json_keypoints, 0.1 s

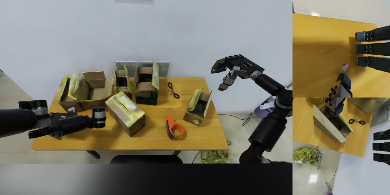R 568 -424 272, -17 7 -98, -90 40 19, 114, tips -111 -40 144, -162 -174 131, -136 -195 131, -109 -214 123. L 420 510 17, -7 -4 -100, -51 86 0, 41, tips -111 65 131, -108 112 132, -83 130 132, -61 150 124. Base. Head 0 54. Camera 42 2 860, 58 0 -81, 0 -100 0
{"right": {"points": [589.1, -433.0, 390.3, 628.5, -451.1, 259.9, 508.2, -397.8, 285.0], "thumb": [-111.2, -40.3, 144.2], "index": [-161.7, -173.9, 130.8], "middle": [-136.0, -195.3, 130.8], "ring": [-109.1, -213.8, 122.8]}, "left": {"points": [428.8, 514.8, 136.9, 404.7, 536.1, 17.4, 436.0, 483.7, 17.3], "thumb": [-111.0, 65.1, 131.3], "index": [-108.2, 112.3, 131.7], "middle": [-83.0, 130.0, 132.3], "ring": [-60.7, 149.6, 124.3]}, "base": [0.0, 0.0, 0.000], "head": [0.001, 0.947]}

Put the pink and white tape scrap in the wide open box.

{"right": {"points": [589.2, -433.3, 390.2, 628.4, -451.3, 259.8, 508.1, -398.1, 285.0], "thumb": [-111.7, -40.3, 144.1], "index": [-161.8, -174.1, 130.7], "middle": [-135.7, -195.0, 130.9], "ring": [-108.9, -213.6, 123.0]}, "left": {"points": [429.1, 514.6, 135.3, 405.1, 535.6, 15.7, 435.9, 484.0, 15.6], "thumb": [-110.4, 64.6, 131.8], "index": [-108.0, 112.0, 131.6], "middle": [-83.4, 130.6, 132.4], "ring": [-60.6, 149.5, 124.2]}, "base": [-0.1, 0.1, -0.001], "head": [0.000, 0.946]}
